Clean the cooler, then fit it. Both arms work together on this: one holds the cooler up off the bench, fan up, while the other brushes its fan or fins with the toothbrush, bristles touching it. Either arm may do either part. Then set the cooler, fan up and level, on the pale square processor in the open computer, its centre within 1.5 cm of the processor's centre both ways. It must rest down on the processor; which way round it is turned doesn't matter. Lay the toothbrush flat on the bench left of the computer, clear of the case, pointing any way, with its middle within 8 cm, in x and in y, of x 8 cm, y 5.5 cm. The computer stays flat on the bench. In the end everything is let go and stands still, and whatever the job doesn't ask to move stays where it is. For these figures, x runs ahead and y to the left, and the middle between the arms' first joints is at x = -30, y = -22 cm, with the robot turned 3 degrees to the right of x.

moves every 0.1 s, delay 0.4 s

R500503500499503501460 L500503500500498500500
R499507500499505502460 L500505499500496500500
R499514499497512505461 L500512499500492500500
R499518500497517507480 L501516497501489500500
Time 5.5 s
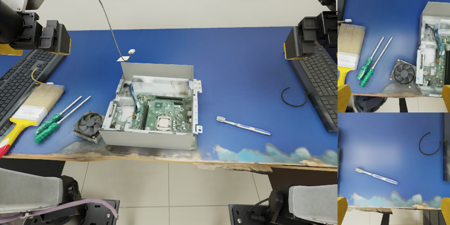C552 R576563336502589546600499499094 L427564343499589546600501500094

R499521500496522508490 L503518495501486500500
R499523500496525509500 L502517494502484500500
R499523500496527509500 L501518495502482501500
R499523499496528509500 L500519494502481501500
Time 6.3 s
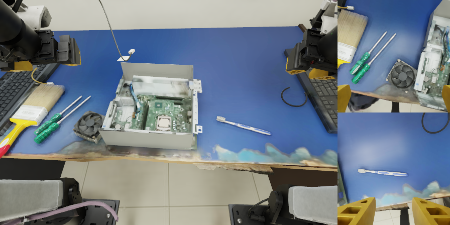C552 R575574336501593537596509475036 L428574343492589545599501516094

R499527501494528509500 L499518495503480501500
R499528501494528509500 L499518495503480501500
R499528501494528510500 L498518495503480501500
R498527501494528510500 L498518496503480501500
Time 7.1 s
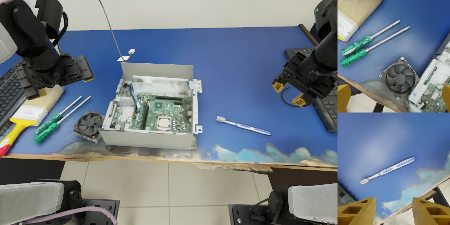C552 R574593334500597523566517426036 L430590340476589538586502550094

R497527501494528511500 L498523497502480502500
R498527500494528511500 L498523497502481502500
R498527500494528511500 L498522497502481502500
R497528500493528511500 L498522497502481502500
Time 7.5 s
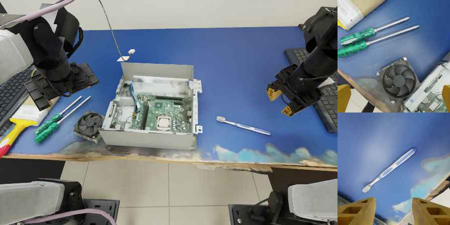C552 R573602334496599516543517411036 L430597339469589535576501565094

R497528500493528511500 L498523498502481502500
R498527500493527511500 L498522498503481502500
R499518500495521509500 L498515498503486502500
R499516501496519508500 L498513498502488502500
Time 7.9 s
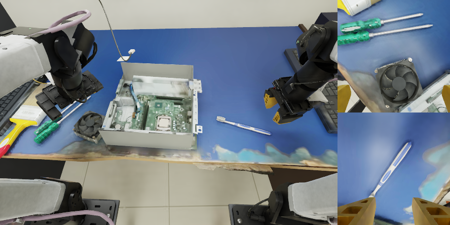C552 R573611333490599512518514402036 L430604338463589528564502577094

R499514502497517507500 L498511499502489502500
R499515501496516507500 L498513499501490502500
R499514500496514506500 L498511499501491502500
R499512501497512505500 L499510499501493502500
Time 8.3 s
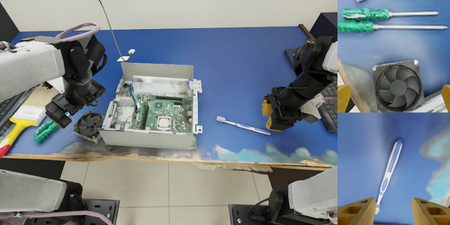C552 R573619332484598509494508401036 L431611337459588523550501586094

R500511501497511505500 L499509499501494502500
R500511501497511505500 L499509499501494502500
R500510501497510504500 L499508499501495503500
R500508500498508503500 L499507498501496503500
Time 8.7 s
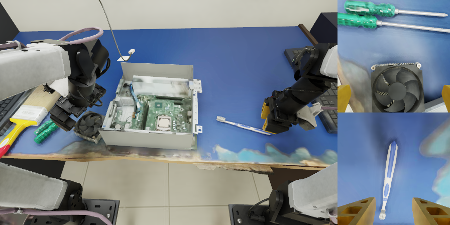C552 R572623332480598508480504402036 L430614337457588519542501591094

R500506501498507503500 L499505498500497503500
R501504501499505502500 L498503499500498502500
R501504501499504502500 L498502499
R501503501499503501500 L499501499
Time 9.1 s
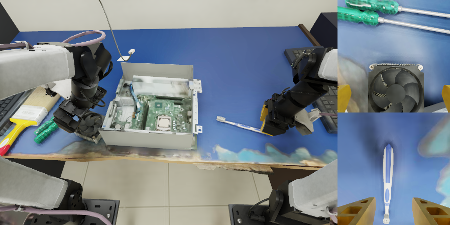C552 R572626332477597508472501404036 L431616337456588517537500593094

R501503501 L499501499
R501503501
R501503501 L499501499
R501502501 L499501499
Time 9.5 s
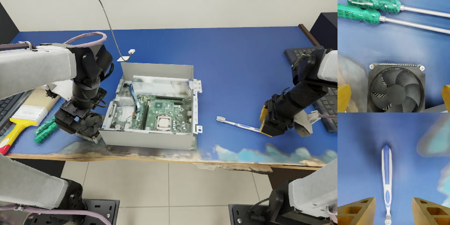C552 R572626332477597508469500405036 L431617337455588516535500594094

R501502501 L499501499
hold
hold
hold
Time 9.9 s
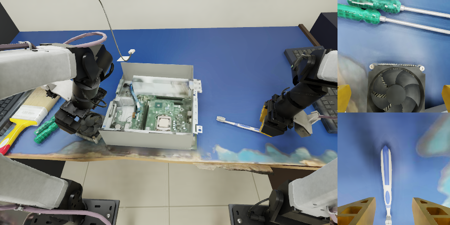C552 R572627332477597507468499405036 L430617337455588516535500594094

hold
hold
hold
hold
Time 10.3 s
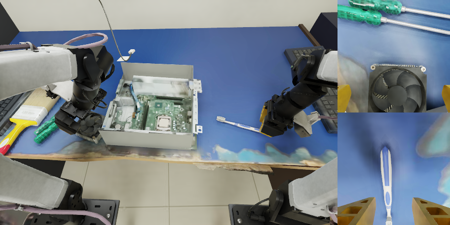C552 R572627332476597507467499405036 L430617337454587516535501594094

R502505504501501501500 L500511501500503500500
R504511508501502500500 L500522502500507500500
R503510505 L500519499498506501500
R500506499 L499517496496505501500
R500501498 L500515499498503500500
L500512499498503500500
R500505499 L500512498498502500500
